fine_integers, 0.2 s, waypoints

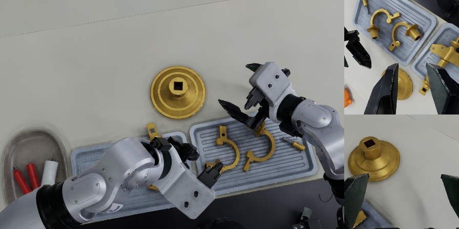R 344 -110 82, 65 57 -51, 65 -76 -2, 82. L 217 12 149, 2 -46 -89, -53 75 -40, 31. Camera 142 50 822, 22 -4 -97, -19 -98 0
34401,-11031,8173,-23043,-8348,-13095,8180,21671,1171,14851,8220,-28323,7002,3096

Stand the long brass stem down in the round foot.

34401,-11026,8162,-23046,-8345,-13090,8180,21824,1606,12536,6287,-30029,5478,3088
